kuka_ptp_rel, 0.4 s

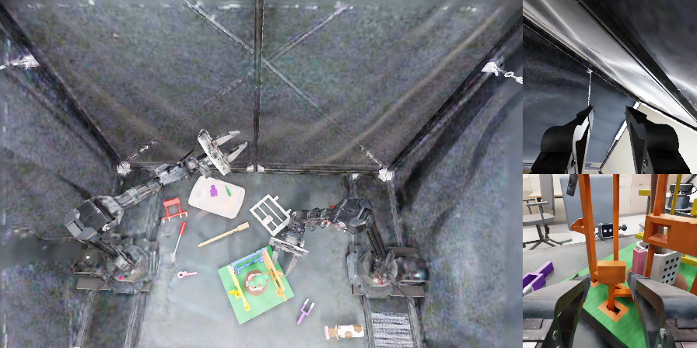R joints -31 33 31 -102 -91 27, -23 -98 73, -93 35 -10, 35 93 -2, 37. L joints 49 2 21 32 -56 17, 326 52 430, 30 -85 43, 52 52 68, 37. Camera -197 -1 1249, 44 -2 -90, 2 -100 3

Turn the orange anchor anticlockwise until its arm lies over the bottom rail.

R: PTP_REL {A1 -5.83, A2 -1.22, A3 -0.73, A4 -4.28, A5 -3.02, A6 1.46}
L: PTP_REL {A1 -3.71, A2 -3.33, A3 1.50, A4 -1.31, A5 13.64, A6 -1.69}
L: GRIP(37.3)
